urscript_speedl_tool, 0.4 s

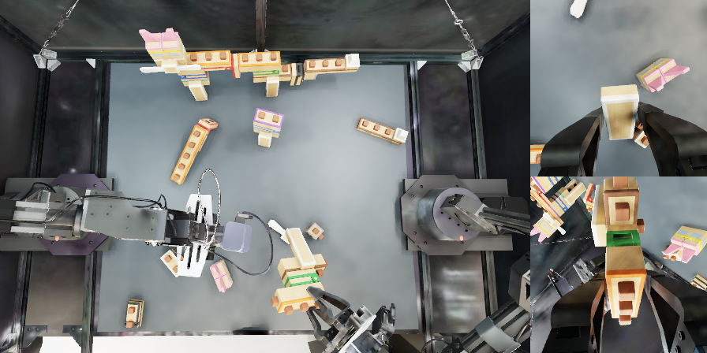R 97 640 -160, -59 47 65, -22 69 -69, 31. L -100 695 -53, 28 95 -16, -8 -14 -99, 31. Camera 850, 2 99 11, 100 -2 0

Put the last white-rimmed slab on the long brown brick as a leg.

speedl(in_tool([-0.012, 0.000, 0.047, -0.10, 0.03, 0.54]), a=5) # right
rq_move(255) # right
speedl(in_tool([-0.001, 0.001, 0.000, -0.02, 0.03, -0.01]), a=5) # left
rq_move(255) # left
